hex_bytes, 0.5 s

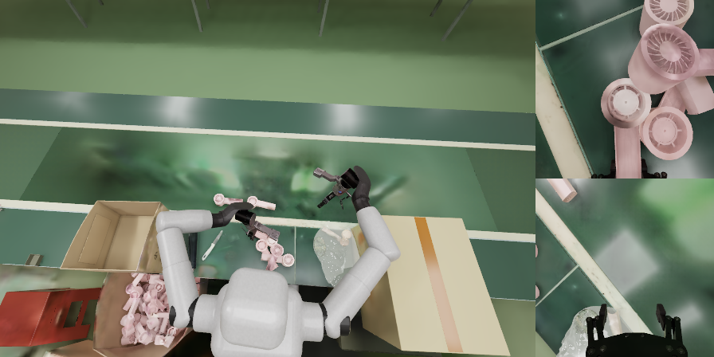R 297 1120 420, -28 96 -6, 67 24 70, 71. L -65 1227 276, 15 98 -9, -43 -1 -90, 34. Camera 1256, 0 90 45, 100 0 0

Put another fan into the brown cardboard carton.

80080080080080080000076F7025A282580B7C7FFF
